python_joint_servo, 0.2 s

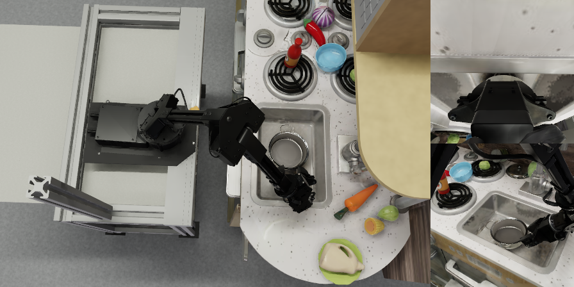R joints -27 39 14 37 60 37, 311 -63 47, 0 56 -83, -100 -2 -2, 35. Camera 142 -277 1019, -2 27 -96, 100 8 0
arm.servo_j([-0.469, 0.673, 0.242, 0.653, 1.053, 0.653])
arm.gripper.move(0.035)

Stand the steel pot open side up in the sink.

arm.servo_j([-0.459, 0.678, 0.251, 0.645, 1.041, 0.664])
arm.gripper.move(0.030)
